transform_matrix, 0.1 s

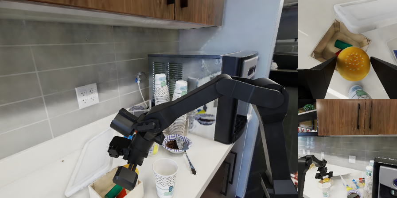R 412 172 108, 47 11 -87, 47 -87 15, 67. Camera 43 453 513, 64 -70 -32, -75 -66 -4
matrix: 0.744 0.472 0.472 0.412 0.483 -0.869 0.108 0.172 0.462 0.148 -0.875 0.108; gripper: 0.067

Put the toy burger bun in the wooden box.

matrix: 0.738 0.484 0.470 0.408 0.494 -0.862 0.111 0.174 0.459 0.151 -0.875 0.108; gripper: 0.060
